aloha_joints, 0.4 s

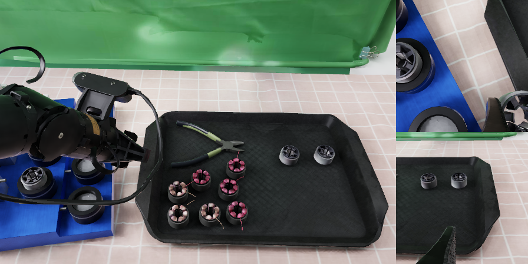R joints 0 -3 2 4 22 -3, 174 -293 138, 95 2 -31, 3 -100 0, 100. L joints -24 93 -53 7 19 -11, 371 147 100, 54 -18 -82, -33 -94 0, 35. Camera 17 28 521, 68 -2 -73, 0 -100 2
[-0.416, 1.622, -0.924, 0.122, 0.335, -0.184, 0.35, -0.007, -0.045, 0.043, 0.064, 0.388, -0.050, 1.00]

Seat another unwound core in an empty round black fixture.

[-0.231, 1.580, -0.807, -0.013, 0.238, 0.004, 0.25, -0.007, -0.045, 0.043, 0.064, 0.388, -0.050, 1.00]
